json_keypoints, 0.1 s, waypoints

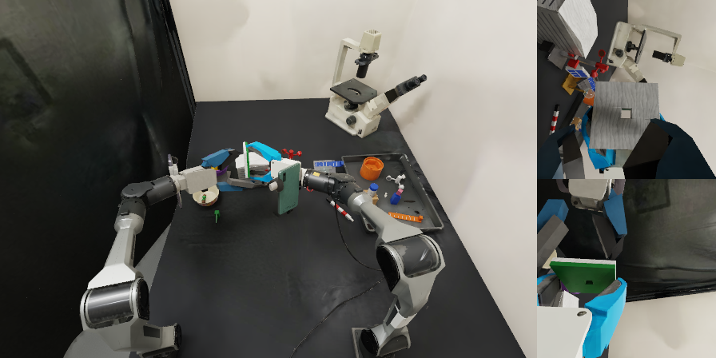R 477 66 279, 48 86 -17, 32 0 95, 87. L 456 127 285, 68 -70 -22, 34 3 94, 114. Camera -112 -6 858, 66 1 -75, 1 -100 -1
{"right": {"points": [419.5, -37.7, 298.7, 459.8, 65.5, 228.1, 494.5, 65.8, 329.3]}, "left": {"points": [374.3, 211.4, 311.8, 478.5, 129.4, 347.8, 432.6, 125.3, 221.9]}}

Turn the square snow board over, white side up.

{"right": {"points": [418.9, -37.1, 299.6, 461.6, 65.6, 233.2, 492.7, 66.2, 325.5]}, "left": {"points": [397.2, 187.2, 303.3, 500.9, 104.7, 340.1, 455.2, 100.4, 213.8]}}
